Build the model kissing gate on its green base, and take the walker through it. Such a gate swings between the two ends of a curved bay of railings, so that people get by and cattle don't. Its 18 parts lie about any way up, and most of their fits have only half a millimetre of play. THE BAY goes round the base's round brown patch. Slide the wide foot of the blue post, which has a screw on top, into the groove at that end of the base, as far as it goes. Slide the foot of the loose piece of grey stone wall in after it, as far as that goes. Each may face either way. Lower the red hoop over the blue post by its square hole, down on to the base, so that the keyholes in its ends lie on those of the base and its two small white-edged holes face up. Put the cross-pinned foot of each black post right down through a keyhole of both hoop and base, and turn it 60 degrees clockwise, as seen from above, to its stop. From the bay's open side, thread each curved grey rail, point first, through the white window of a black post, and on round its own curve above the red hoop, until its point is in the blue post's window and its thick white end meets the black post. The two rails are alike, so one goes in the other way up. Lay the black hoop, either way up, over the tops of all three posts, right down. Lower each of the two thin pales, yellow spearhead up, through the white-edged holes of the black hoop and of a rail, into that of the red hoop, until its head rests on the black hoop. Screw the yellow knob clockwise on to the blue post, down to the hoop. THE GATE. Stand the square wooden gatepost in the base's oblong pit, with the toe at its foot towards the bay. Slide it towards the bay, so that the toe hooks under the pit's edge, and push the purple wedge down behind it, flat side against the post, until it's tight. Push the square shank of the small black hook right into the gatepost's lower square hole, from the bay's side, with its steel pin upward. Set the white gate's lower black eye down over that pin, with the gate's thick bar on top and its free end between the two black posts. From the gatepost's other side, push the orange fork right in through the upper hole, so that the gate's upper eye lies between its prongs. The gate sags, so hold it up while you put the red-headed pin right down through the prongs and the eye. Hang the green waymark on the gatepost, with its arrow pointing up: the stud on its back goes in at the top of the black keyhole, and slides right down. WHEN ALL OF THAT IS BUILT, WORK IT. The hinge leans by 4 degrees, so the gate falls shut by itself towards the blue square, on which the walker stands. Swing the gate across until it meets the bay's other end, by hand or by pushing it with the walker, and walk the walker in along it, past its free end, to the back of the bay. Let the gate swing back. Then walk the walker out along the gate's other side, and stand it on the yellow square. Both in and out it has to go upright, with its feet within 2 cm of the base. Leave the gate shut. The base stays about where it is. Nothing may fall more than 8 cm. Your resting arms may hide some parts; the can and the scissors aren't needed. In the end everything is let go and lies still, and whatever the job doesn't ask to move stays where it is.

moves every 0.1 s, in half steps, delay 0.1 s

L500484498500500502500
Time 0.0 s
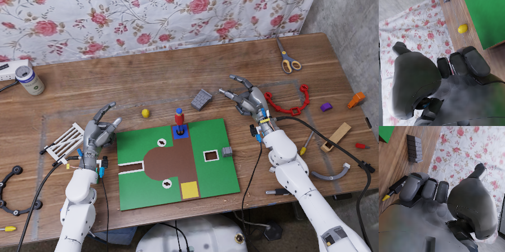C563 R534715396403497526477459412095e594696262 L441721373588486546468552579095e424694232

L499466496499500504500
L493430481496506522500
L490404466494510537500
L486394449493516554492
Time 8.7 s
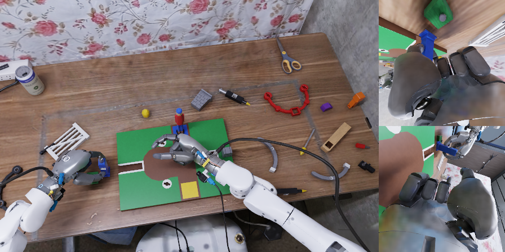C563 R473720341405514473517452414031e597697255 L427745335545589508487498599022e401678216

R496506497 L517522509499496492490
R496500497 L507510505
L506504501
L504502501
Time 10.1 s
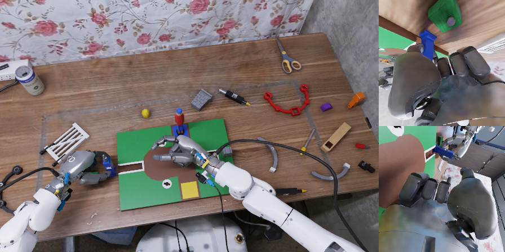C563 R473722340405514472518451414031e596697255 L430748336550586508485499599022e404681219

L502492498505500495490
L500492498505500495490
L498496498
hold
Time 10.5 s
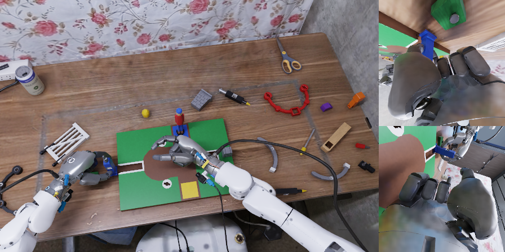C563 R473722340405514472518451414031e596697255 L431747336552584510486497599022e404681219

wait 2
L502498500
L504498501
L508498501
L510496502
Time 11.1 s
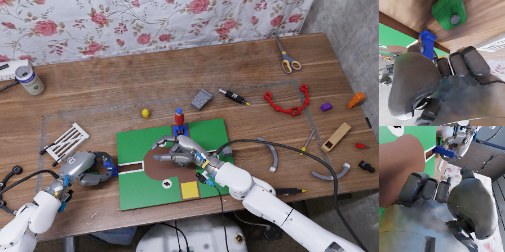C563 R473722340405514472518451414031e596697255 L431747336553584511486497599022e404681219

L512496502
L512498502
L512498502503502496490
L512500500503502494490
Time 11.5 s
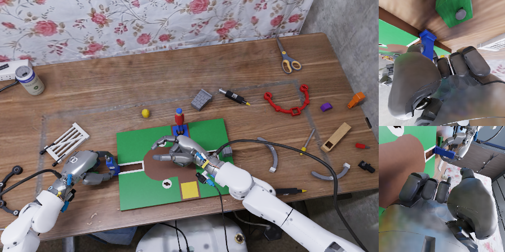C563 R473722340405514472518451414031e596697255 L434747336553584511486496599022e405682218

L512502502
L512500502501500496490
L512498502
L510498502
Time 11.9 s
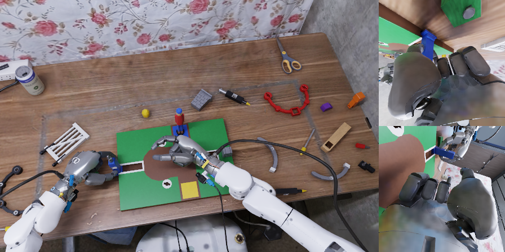C563 R473722340405514472518451414031e596697255 L436747336555582511486496599022e406683219

L508498501
L506498501
hold
hold
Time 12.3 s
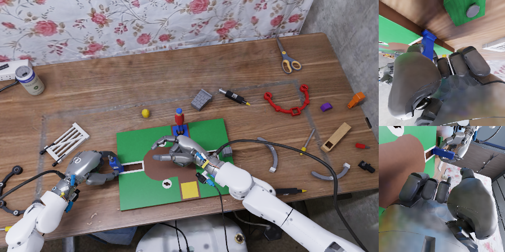C563 R473722340405514472518451414031e596697255 L437747336556582512486496599022e406683219

hold
L508498501
L516498503
L522498504501500496490
L524498504
L524500504501500494490
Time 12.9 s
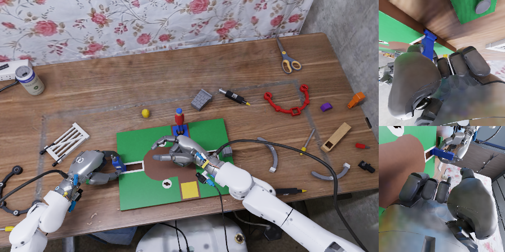C563 R473722340405514472518451414031e596697255 L439747337556582512485496599022e407684218

L526500504501500492490
L526500504501500492490
L524500504501500492490
L524500502501500494490
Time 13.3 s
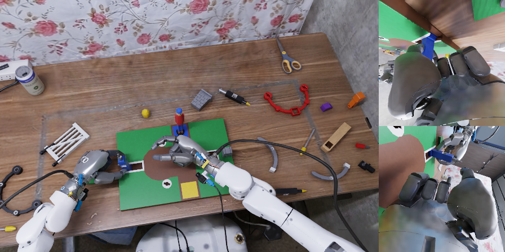C563 R473722340405514472518451414031e596697255 L444747338560579513485496599022e409686219

L526500502501500494490
L526500502
L526500502
L526500504
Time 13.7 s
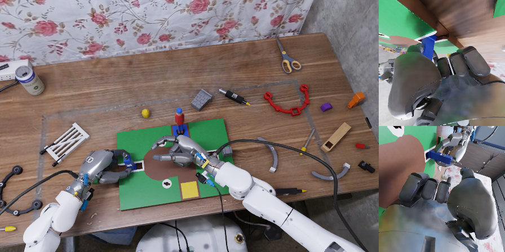C563 R473722340405514472518451414031e596697255 L448747338563577513485496599022e410687219

L524500502
L520500501
L518500501
L510500502
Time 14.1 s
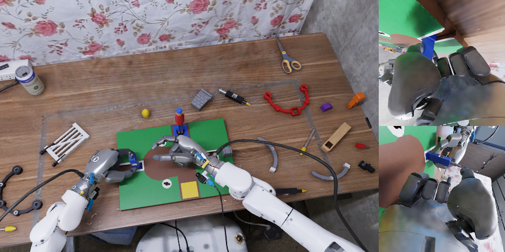C563 R473722340405514472518451414031e596697255 L452747339563577513485496599022e412688219

L504500501
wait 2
L498500500
L496498499
L496498501500500500521
L496498501500500500521
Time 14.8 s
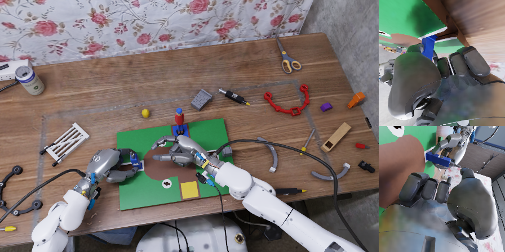C563 R473722340405514472518451414031e596697255 L453747339563577513485496599022e412689219

L498498500500500500515
L496502499
L496502499
L496502499
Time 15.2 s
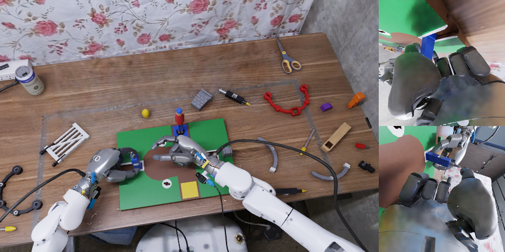C563 R473722340405514472518451414031e596697255 L453746339563576513485495599036e412689219

hold
L492494499
L488488498
L484482497
L484478497
L478474496
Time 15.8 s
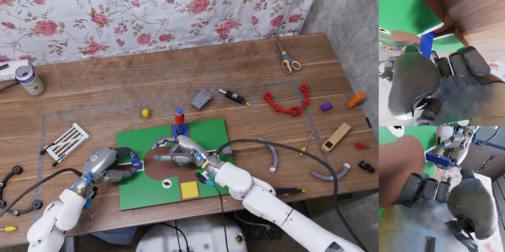C563 R473722340405514472518451414031e596697255 L451744339563577513485496599036e410687218

L477468494
L481476495
L488484498
L496494497
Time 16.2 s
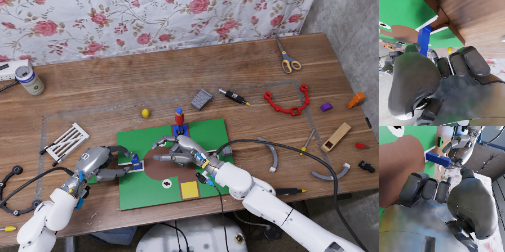C563 R473722340405514472518451414031e596697255 L446739338563577513485496599036e408685216

L500496498
hold
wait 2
R504484501502500498500
R508466503
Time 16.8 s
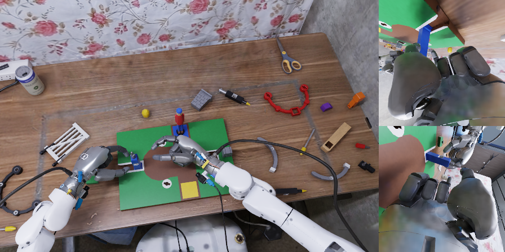C563 R473721340405515472518451414031e597697255 L446738338563577513485496599036e407685215

R533434522516494490500
R555414536527488484500
R582406565543484475506
R595414577550480468506
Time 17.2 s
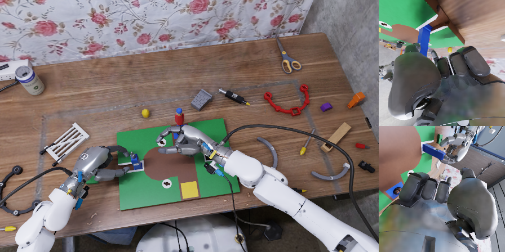C563 R480710343409527468520461410032e605691260 L446738338563577513485496599036e407685215

R603434596554482458511
R604448607552484454510
R593474611551486450513
R582492613553490448510
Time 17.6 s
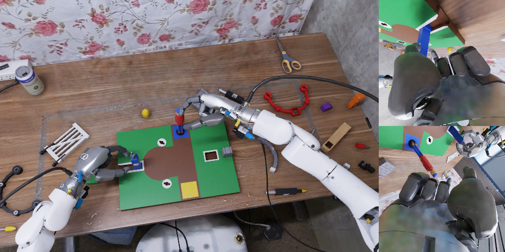C563 R499699361428564472526488404044e614676273 L446738338563577513485496599036e407685215

R558518599551488450513
R542536590549486449510
R521550579545482449505
R506556570543480448500
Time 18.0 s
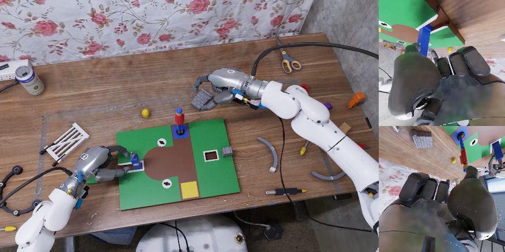C563 R511704381460592497536513408058e611668285 L446738338563577513485496599036e407685215

R496562560540476446500
R489568553538474444500
R480572545532472443500
R477576539528472440500
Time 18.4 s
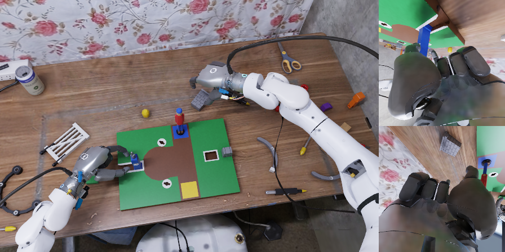C563 R511718393498597522559519421058e600664296 L446738338563577513485496599036e407685215

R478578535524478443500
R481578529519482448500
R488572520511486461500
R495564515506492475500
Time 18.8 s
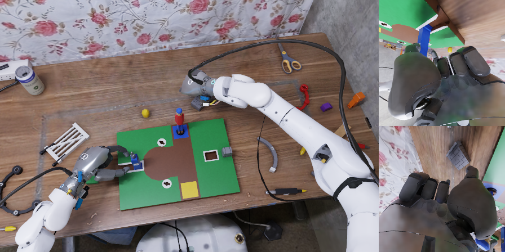C563 R506734400529587540575505434058e585661304 L446738338563577513485496599036e407685215

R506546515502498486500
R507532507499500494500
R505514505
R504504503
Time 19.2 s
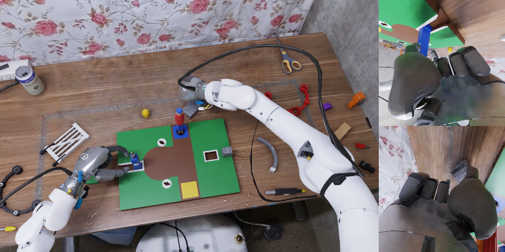C563 R507742402536583542577499436058e576660306 L446738338563577513485496599036e407685215

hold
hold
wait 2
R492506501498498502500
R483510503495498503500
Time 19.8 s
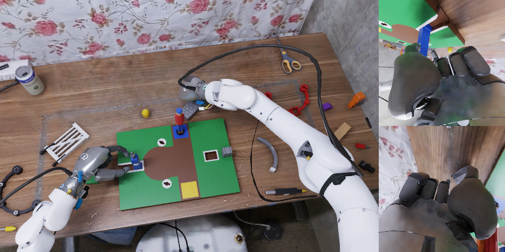C563 R507743403536583542577499436058e576660306 L446738338563577513485496599036e407685215

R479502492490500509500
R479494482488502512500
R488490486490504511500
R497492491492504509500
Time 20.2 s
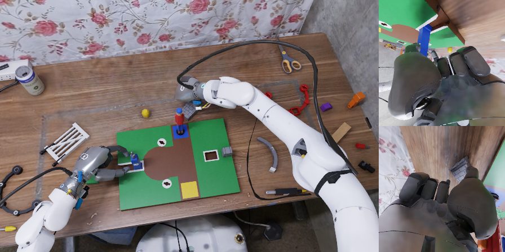C563 R502743400531588536577500436058e573659307 L446738338563577513485496599036e407685215

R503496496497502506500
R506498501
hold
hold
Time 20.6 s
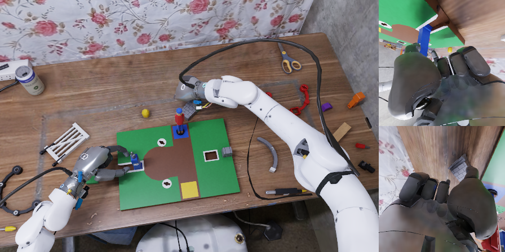C563 R502742399528590534576500436058e574660307 L446738338563577513485496599036e407685215

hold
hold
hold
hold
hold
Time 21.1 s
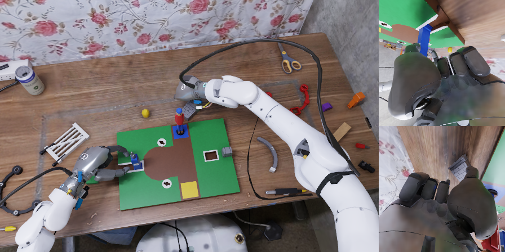C563 R502742399528590534576501435058e574660307 L446738338563577513485496599036e407685215

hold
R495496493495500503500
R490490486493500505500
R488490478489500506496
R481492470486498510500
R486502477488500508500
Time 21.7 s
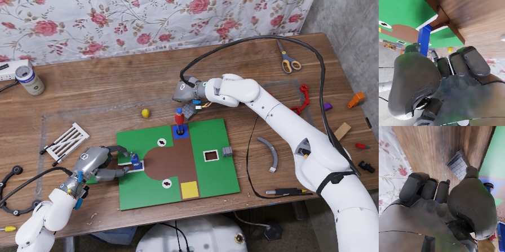C563 R500740396524593528576500435058e574659307 L446738338563577513485496599036e407685215

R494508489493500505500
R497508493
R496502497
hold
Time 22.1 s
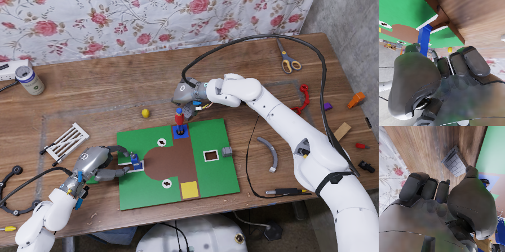C563 R499741394521595524576500435057e574660307 L446738338563577513485496599036e407685215

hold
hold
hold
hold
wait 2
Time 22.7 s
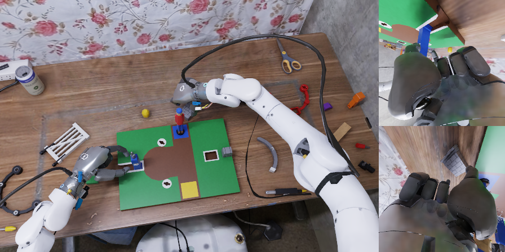C563 R498741393521595524576500436057e574660306 L446738338563577513485496599036e407685215

hold
R506498499505500507506
R510496500512500514506
R516504499510500512500
R515510496507500509500
R504504499505500505500
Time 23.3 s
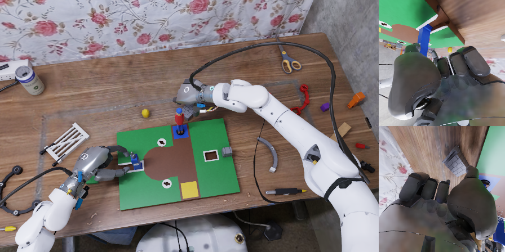C563 R500741393514594530576510436059e581663304 L446738338563577513485496599036e407685215

R506504501
hold
R504500501
R504500501
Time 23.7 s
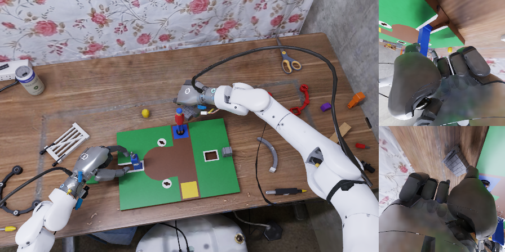C563 R500741393512594532576512436059e582664303 L446738338563577513485496599036e407685215

R506500503
R504502503
hold
hold
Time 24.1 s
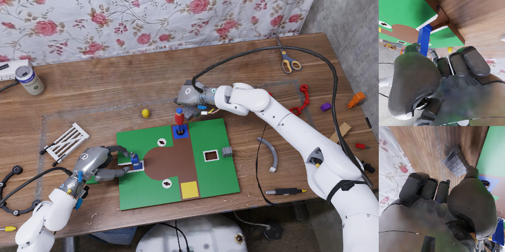C563 R500741393512594532576512436059e582664303 L446738338563577513485496599036e407685215

hold
R503504505
R509510510498502498500
R508522512
R504530511
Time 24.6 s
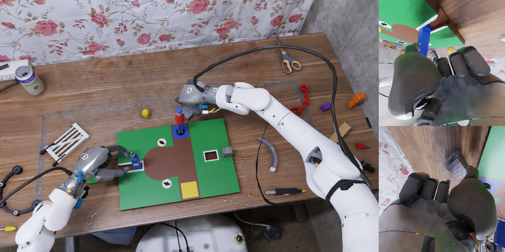C563 R502743395513594531575511435059e581664303 L446738338563577513485496599036e407685215

R505534507
R507534509
R503528509
R505526507
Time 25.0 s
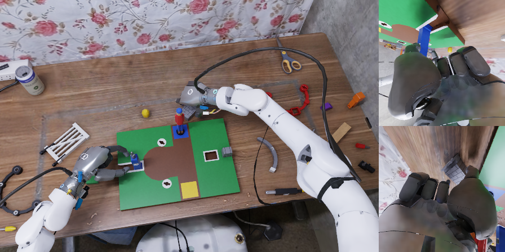C563 R502749397513594531575511435059e575664304 L446738338563577513485496599036e407685215

R503520505
R504518503
R500510502
hold
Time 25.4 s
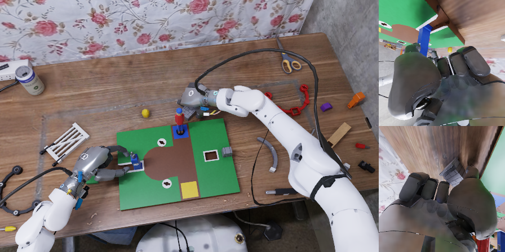C563 R503753398513594531575511435059e570663305 L446738338563577513485496599036e407685215

hold
hold
hold
hold
R498500498
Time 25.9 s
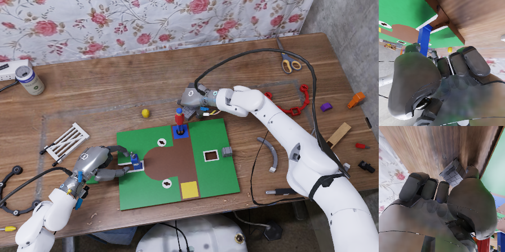C563 R503753398514594531576510435059e570663305 L446738338563577513485496599036e407685215

R498500498
R498500498500500500460
R504502501498502500460
R502502500498502500460
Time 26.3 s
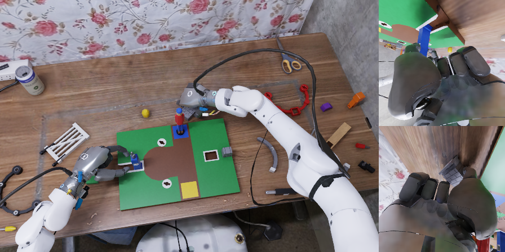C563 R502753398513594531576510436046e570663305 L446738338563577513485496599036e407685215

R502502500500500498460
R502502498500500500460
hold
hold
